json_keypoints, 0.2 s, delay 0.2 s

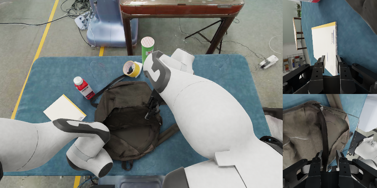R 428 -52 134, -52 45 -73, -83 -6 55, 26. L 385 331 33, 60 64 -48, -34 -34 -88, 24. Camera 222 -31 861, 39 1 -92, -2 -100 -2
{"right": {"points": [490.6, -105.9, 221.7, 447.6, -50.8, 121.5, 409.2, -53.6, 147.2]}, "left": {"points": [313.5, 253.5, 90.0, 377.7, 323.4, 13.4, 392.5, 338.2, 51.6]}}

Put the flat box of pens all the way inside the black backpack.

{"right": {"points": [497.6, -107.0, 210.0, 460.9, -49.5, 106.8, 410.9, -53.2, 140.1]}, "left": {"points": [318.2, 221.5, 136.5, 380.8, 289.7, 57.2, 395.7, 305.8, 94.7]}}
